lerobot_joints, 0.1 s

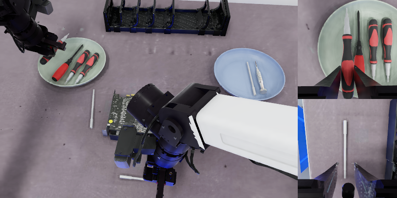R joints 52 96 64 -48 -5 -36, 188 -30 65, 1 20 -98, 100 -3 1, 24. L joints 1 121 99 -48 6 17, 487 294 76, 32 -10 -94, -28 -96 0, 20. Camera -38 -41 621, 59 7 -81, 11 -99 0
{"right_j1.pos": 52.2, "right_j2.pos": 96.1, "right_j3.pos": 64.5, "right_j4.pos": -48.2, "right_j5.pos": -5.2, "right_j6.pos": -35.6, "right_grip.pos": 28, "left_j1.pos": 1.0, "left_j2.pos": 120.7, "left_j3.pos": 99.3, "left_j4.pos": -48.2, "left_j5.pos": 5.7, "left_j6.pos": 16.8, "left_grip.pos": 23}

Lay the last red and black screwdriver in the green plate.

{"right_j1.pos": 52.3, "right_j2.pos": 96.0, "right_j3.pos": 64.3, "right_j4.pos": -48.2, "right_j5.pos": -5.5, "right_j6.pos": -35.4, "right_grip.pos": 28, "left_j1.pos": 1.2, "left_j2.pos": 120.8, "left_j3.pos": 99.5, "left_j4.pos": -47.9, "left_j5.pos": 5.5, "left_j6.pos": 16.7, "left_grip.pos": 0}
